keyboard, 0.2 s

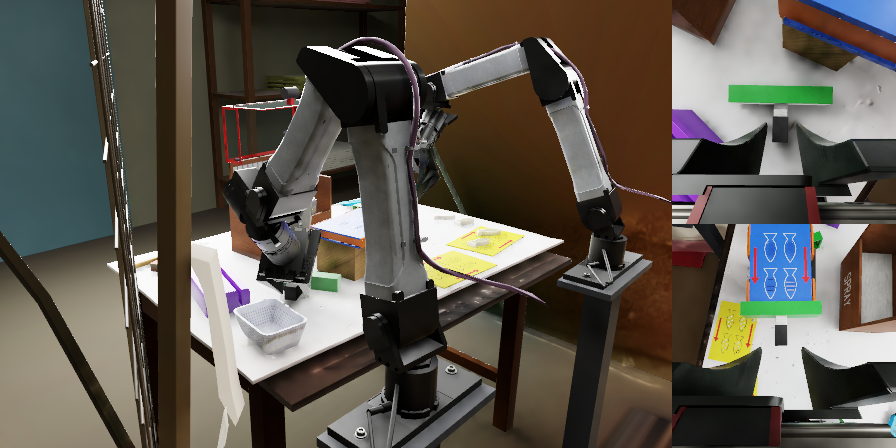R 142 299 1145, -49 62 -62, -79 0 62, 64. L -76 408 903, 21 67 72, 96 -1 -27, 46. Camera 427, 0 31 95, 100 1 0

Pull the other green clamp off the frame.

R> a1 f3 s2 l1 L> a1 r7 w2 i1 j1
